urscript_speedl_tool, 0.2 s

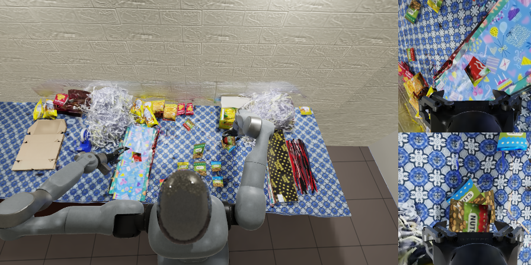R 232 1315 661, -17 98 -4, -99 -17 0, 98. L -449 1179 492, 31 81 50, -63 57 -53, 101. Camera 1339, 1 88 48, 100 -1 0

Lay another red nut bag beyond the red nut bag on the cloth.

speedl(in_tool([0.003, -0.002, 0.043, 0.01, 0.01, -0.01]), a=5) # right
rq_move(23) # right
speedl(in_tool([0.000, 0.000, 0.000, 0.00, 0.00, 0.00]), a=5) # left
rq_move(1) # left
